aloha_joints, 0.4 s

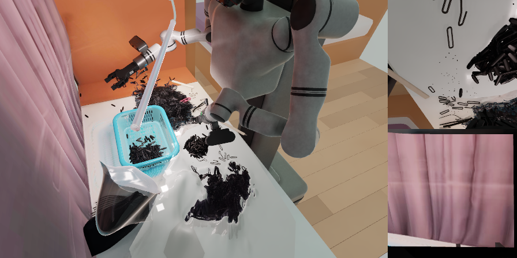R joints -12 118 -70 -72 -76 -46 80, 417 -338 132, 92 23 -30, 24 -97 0, 62. L joints -14 -105 142 104 123 55 -311, 129 -40 57, -9 -64 -76, 99 -15 0, 4. Camera 432 568 707, -29 -63 -72, -91 41 1
[-0.241, -1.824, 2.477, 1.811, 2.155, 0.953, -5.430, 0.07, -0.215, 2.061, -1.226, -1.254, -1.320, -0.796, 1.399, 1.00]

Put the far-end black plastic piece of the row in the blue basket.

[-0.438, -1.825, 2.267, 1.755, 2.064, 1.025, -5.520, 0.00, -0.215, 2.061, -1.226, -1.254, -1.320, -0.796, 1.399, 1.00]
